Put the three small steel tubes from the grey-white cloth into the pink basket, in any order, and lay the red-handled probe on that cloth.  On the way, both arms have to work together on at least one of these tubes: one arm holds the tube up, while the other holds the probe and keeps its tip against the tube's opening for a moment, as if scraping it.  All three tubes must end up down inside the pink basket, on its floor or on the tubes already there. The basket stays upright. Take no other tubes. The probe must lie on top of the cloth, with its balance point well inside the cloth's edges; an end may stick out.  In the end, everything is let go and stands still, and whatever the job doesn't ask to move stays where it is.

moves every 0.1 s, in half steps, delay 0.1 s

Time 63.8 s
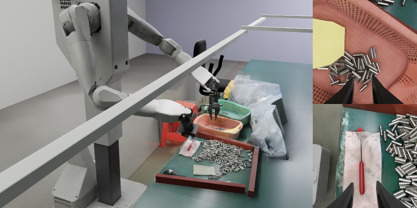C520 R549696650521584550593499463031e433625612 L592692709500596472400501501025e518595789 E500551

R487480486 L494460511
R490492498 L494476507
R493492508 L491482504
R495488504 L492482502
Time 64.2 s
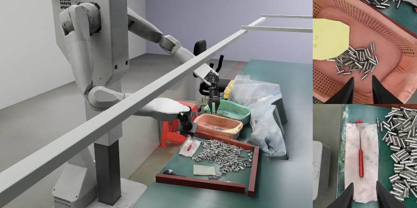C520 R547692644521584549592499462031e429624608 L591684710501596472400501501025e518591795 E500551

R496490502 L496486506
R496492506 L495488509
R495496504 L494484507
R497496503 L496486506
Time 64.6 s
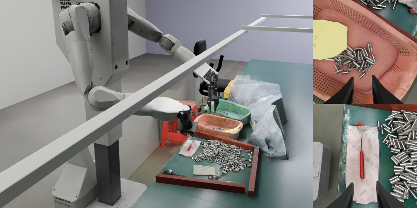C520 R547691645521584550593499462031e429624607 L590682711501596472400501501025e518590797 E500551

R497496503 L500492504
R497496503 L500496504
R497496503 L499498503
L500498504
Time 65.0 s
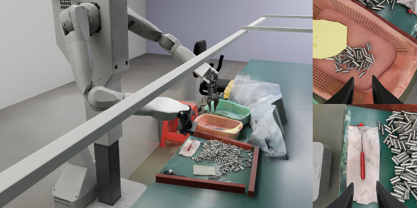C520 R546691646521584550593499462031e429624607 L590681711501596472400501501025e518589798 E500551

L499496503
hold
hold
hold
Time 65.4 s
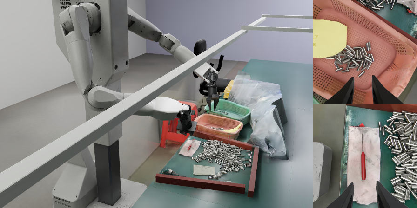C520 R546691646521584550593499463031e429624607 L590681711501596472400501500025e518589798 E500551

hold
hold
hold
hold
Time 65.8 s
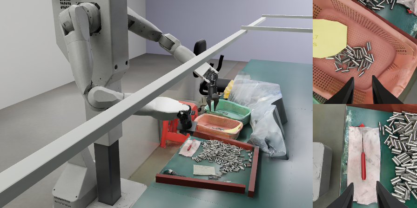C520 R546691646521584550593499463031e429624607 L590680711501596472400501500025e518589798 E500551

hold
hold
hold
hold
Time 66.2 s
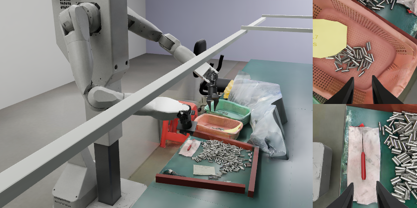C520 R546691646521584550593499463031e429624607 L590680711501596472400501500025e518589798 E500551

hold
hold
hold
hold
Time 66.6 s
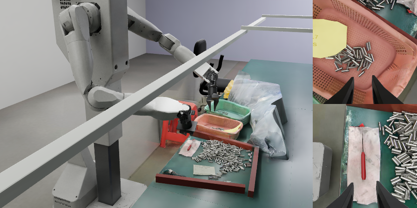C520 R546691646521584550593499463031e429624607 L590680711501596472400501500025e518589798 E500551

done
